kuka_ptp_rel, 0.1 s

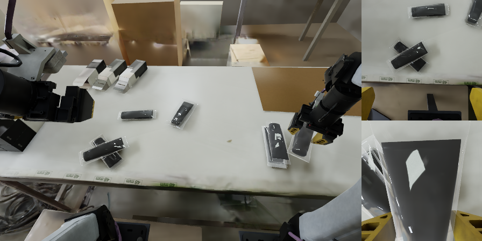R joints -21 100 77 -67 -1 10, 295 -340 99, 1 1 -100, -51 -86 -1, 50. L joints 20 63 92 -91 9 18, 191 273 314, 49 2 -87, 0 -100 -2, 94. Camera -22 3 551, 63 8 -77, 7 -100 -5

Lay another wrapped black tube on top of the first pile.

R: PTP_REL {A1 2.52, A2 -0.20, A3 -0.76, A4 0.75, A5 0.08, A6 -1.20}
R: GRIP(44.4)
